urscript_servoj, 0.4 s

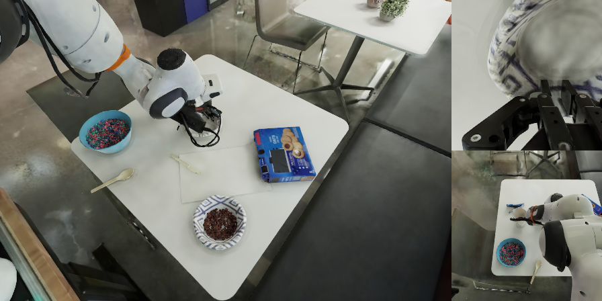R joints 1 54 2 -100 13 177 -18, 724 20 28, 38 5 -93, -11 99 1, 20. Camera 313 -405 650, 43 37 -82, 64 -77 -1
servoj([0.0158, 0.9427, 0.0301, -1.7459, 0.2225, 3.0926, -0.3170])
rq_move(198)

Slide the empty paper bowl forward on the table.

servoj([0.0072, 1.1021, -0.0056, -1.4077, 0.1924, 2.8971, -0.3044])
